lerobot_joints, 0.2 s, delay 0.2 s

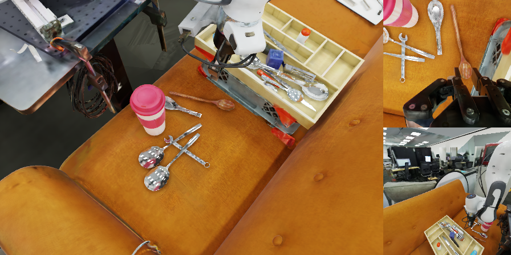R joints 12 50 1 -127 -5 169 13, 428 95 185, -14 -4 -99, -5 100 -4, 24. Camera 611 -325 730, -25 38 -89, 85 53 -1
{"j1.pos": 11.8, "j2.pos": 50.4, "j3.pos": 0.5, "j4.pos": -127.3, "j5.pos": -4.8, "j6.pos": 169.0, "j7.pos": 12.9, "grip.pos": 28}

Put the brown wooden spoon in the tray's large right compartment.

{"j1.pos": 10.9, "j2.pos": 62.3, "j3.pos": 0.6, "j4.pos": -118.9, "j5.pos": -9.6, "j6.pos": 173.2, "j7.pos": 6.0, "grip.pos": 28}
